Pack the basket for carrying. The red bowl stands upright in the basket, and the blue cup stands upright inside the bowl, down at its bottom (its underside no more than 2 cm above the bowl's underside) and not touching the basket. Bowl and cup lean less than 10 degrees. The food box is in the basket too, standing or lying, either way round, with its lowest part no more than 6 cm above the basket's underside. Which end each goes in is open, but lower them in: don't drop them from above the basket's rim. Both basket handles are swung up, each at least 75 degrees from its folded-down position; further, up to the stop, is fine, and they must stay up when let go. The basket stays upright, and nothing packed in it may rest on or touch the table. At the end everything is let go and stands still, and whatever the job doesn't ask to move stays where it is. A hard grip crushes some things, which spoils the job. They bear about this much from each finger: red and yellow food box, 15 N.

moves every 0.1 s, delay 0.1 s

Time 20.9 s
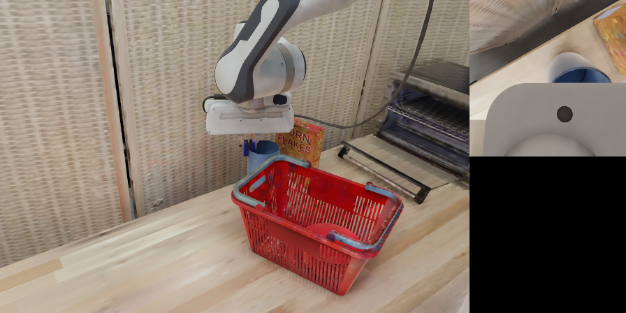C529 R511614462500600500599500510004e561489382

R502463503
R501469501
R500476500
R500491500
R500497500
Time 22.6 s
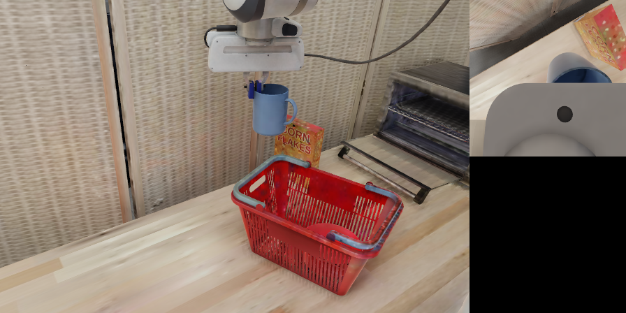C529 R513579458500600500599500512004e574477367

R508492482
R508495480500497500500
R511502473500496500500
R514502463500496500500
R510497475
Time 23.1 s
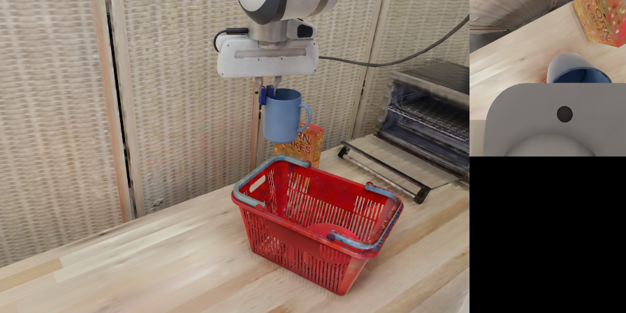C529 R518577445501600500598499518004e582473358

R509499478500497500500
R510501474500496500500
R514501463500496501500
R511499475
R510500478501497500500
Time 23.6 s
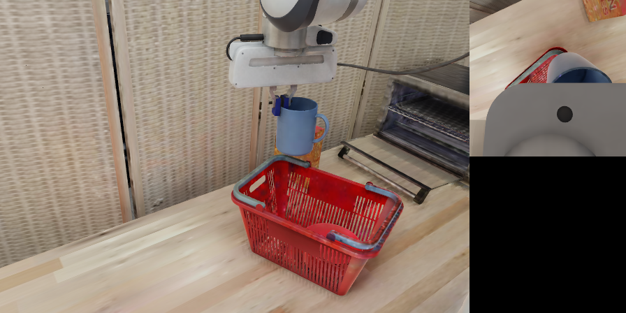C529 R524577431500600500597500524004e592470347

R510501475501496499500
R514500463500496500500
R511498475
R510500478500497500500
R510502474500496500500
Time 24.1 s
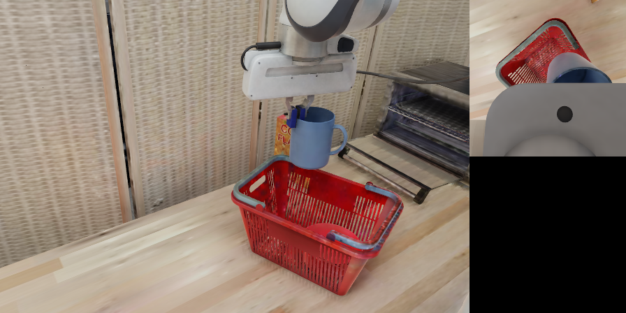C529 R529577418500600500596500529004e602470337

R514502463500495500500
R511499475
R509506480500498500500
R509514478500497500500
R513519468500496500500
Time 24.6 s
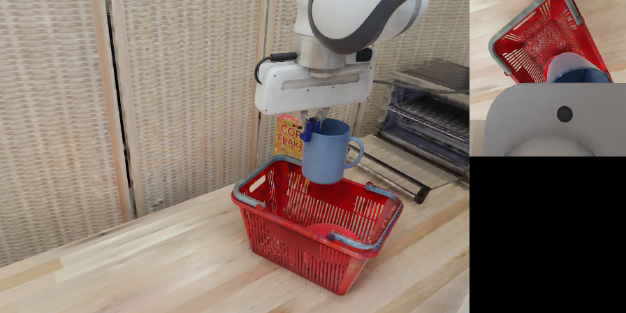C529 R534579405500600500594500535004e610472330

R509510479
R504516490
R501527496500499500500
R503539492
R502524495
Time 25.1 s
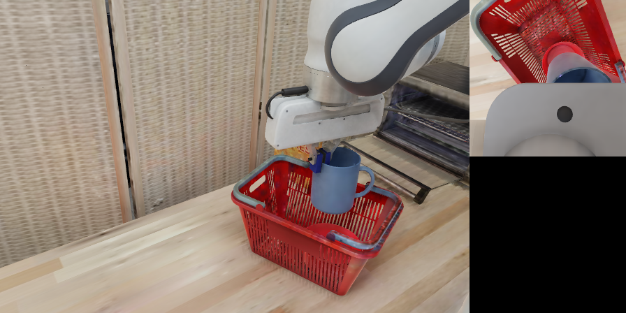C529 R537590397501600500592500538004e611472329

R500520499
R499526501
R500534500
R499533501
R499526501
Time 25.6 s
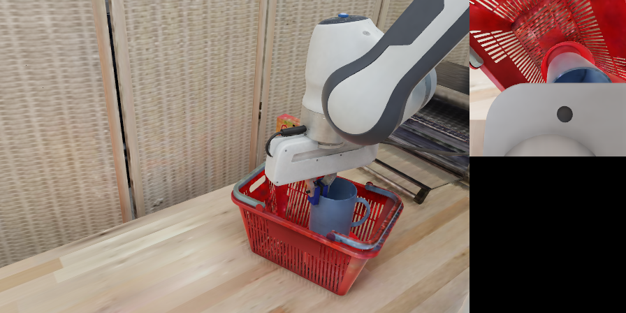C529 R538604396500600500592500538004e601470338

R500525500
R500517500
R499512500
R500511500
R500513500
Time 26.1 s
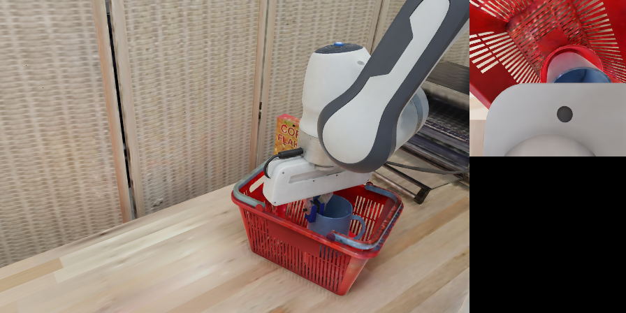C529 R538614396500600500592500538004e591470347

R500509501
R499506501
R499506500
R500508500
R500508500
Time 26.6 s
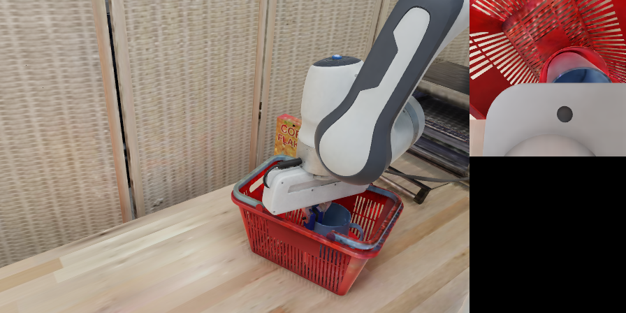C529 R538618396500600500592500538004e585471351

R500507501
R499505500500500501518
R500503500500500500518
R501502500500500500512
hold
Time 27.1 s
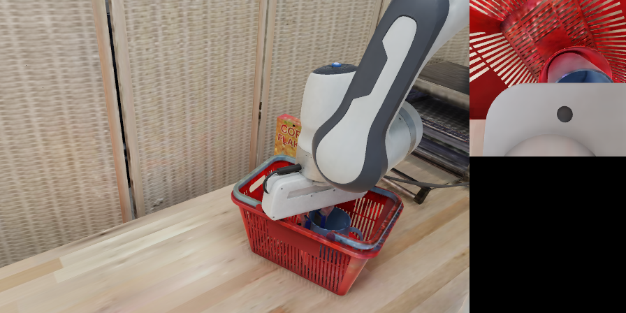C529 R538621396500600500592500538020e582472353

hold
hold
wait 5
R500488500
R500476500
R500460504
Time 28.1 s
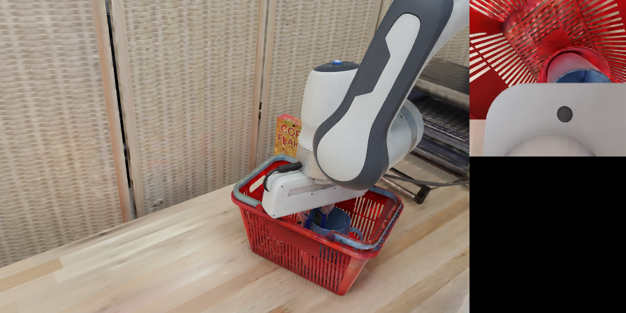C529 R538618396500600500592500538021e585471352

R502454508500499499500
R502468522500497499507
R503485532500496499507
R502498538500496500500
R501497537500495500507
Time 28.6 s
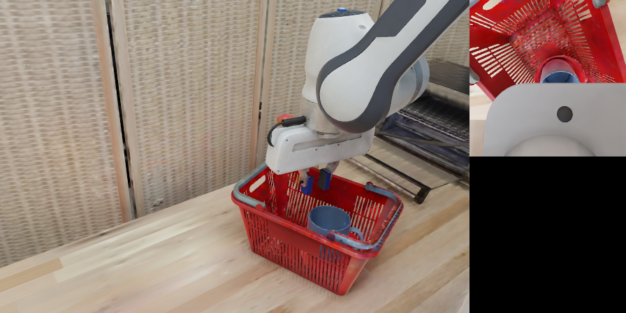C529 R538602406500600500591500542027e598470342

R501494536500495500507
R503496537499496499500
R501497538500496499507
R500496537500496499507
R501495535500496500500
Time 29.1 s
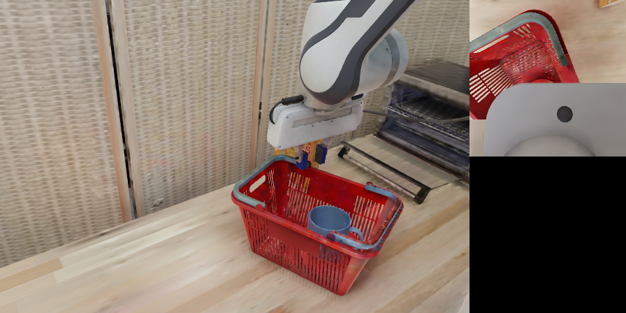C529 R539600425500600501587500549037e592470351

R502496536499496500506
R502496537499496500506
R501496537499496499500
R500496536500496499507
R501496536500496499507
